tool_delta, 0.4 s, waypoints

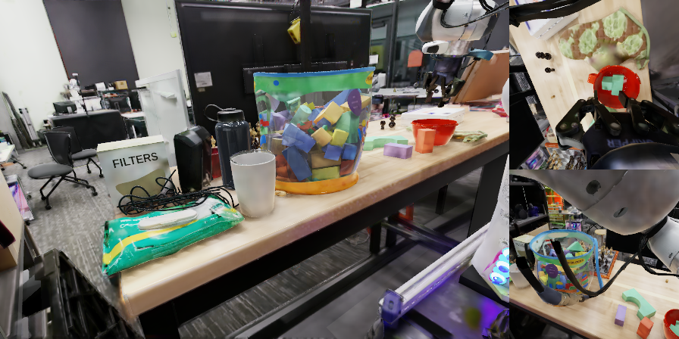R 653 117 935, -1 96 29, 24 28 -93, 52. Camera 269, -3 33 94, 100 8 0

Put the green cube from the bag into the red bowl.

done
